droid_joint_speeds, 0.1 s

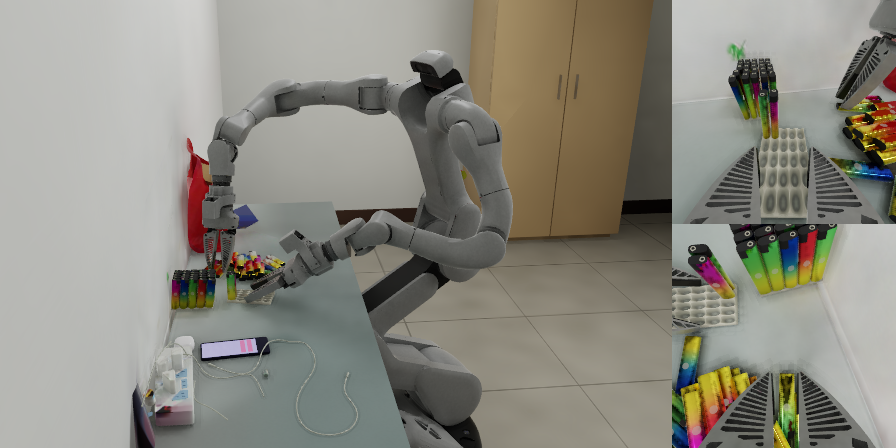R joints 18 -51 -101 -92 67 -60 22, 427 -188 31, 16 22 -96, 80 -60 0, 31. L joints 74 31 29 -127 -33 46 14, 383 -11 20, 72 -45 -52, -53 -85 0, 65. Base. Camera 910 1592 826, -41 -85 -34, -90 44 0

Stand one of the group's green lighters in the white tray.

[-0.05, 0.03, -0.01, 0.04, -0.01, 0.04, -0.02, 0.73, 0.00, 0.00, 0.00, 0.00, 0.00, 0.00, 0.00, 0.49, 0.000, 0.000, 0.00]
